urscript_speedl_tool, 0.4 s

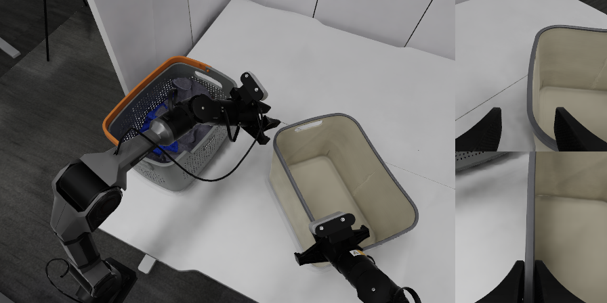R 202 737 238, -23 66 71, 94 -4 35, 6. L 105 651 494, 78 53 33, 40 -1 -92, 41. Camera 942, 0 86 52, 100 0 0

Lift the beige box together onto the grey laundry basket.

speedl(in_tool([-0.001, 0.004, 0.000, -0.01, 0.02, 0.00]), a=5) # right
rq_move(255) # right
speedl(in_tool([-0.019, -0.006, 0.070, -0.01, -0.01, 0.02]), a=5) # left
rq_move(154) # left
